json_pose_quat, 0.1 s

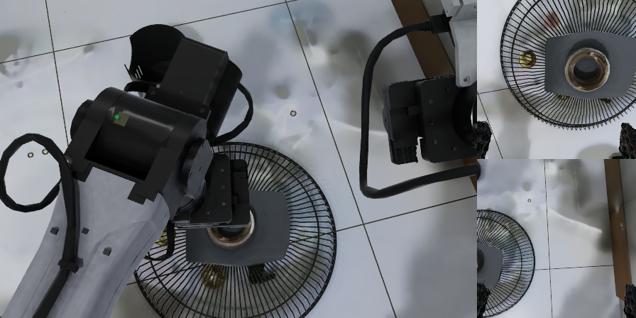R 277 -225 312, 48 -1 -87, -1 -100 0, 94. L 265 26 197, 13 -4 -99, -13 -99 2, 89. Camera 72 3 787, 37 -7 -93, -18 -98 0
{"right": {"position": [0.277, -0.225, 0.312], "rotation": [0.003, 0.968, -0.003, 0.250], "gripper": 0.094}, "left": {"position": [0.265, 0.026, 0.197], "rotation": [0.015, 0.995, -0.066, 0.067], "gripper": 0.089}}

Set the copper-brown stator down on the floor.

{"left": {"position": [0.266, -0.011, 0.149], "rotation": [0.022, 0.998, -0.049, 0.033], "gripper": 0.088}}
